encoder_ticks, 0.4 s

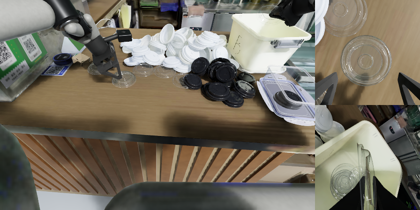R joints -33 44 6 -101 -11 31 -55, 699 -356 203, 85 18 -49, 50 -57 66, 10. L joints -72 60 -61 -96 30 35 -59, 548 211 58, 18 -37 -91, -94 -32 -5, 82. Torso joints 697. Base. Camera 64 62 373, 70 0 -72, 1 -100 1
1669,2544,2114,901,1922,2397,1417,10,1232,2725,1358,958,2390,2449,1377,82,697,0,0,2048

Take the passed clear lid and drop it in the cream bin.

1645,2535,2102,938,1912,2410,1416,10,1247,2717,1364,967,2399,2443,1384,83,697,0,0,2048
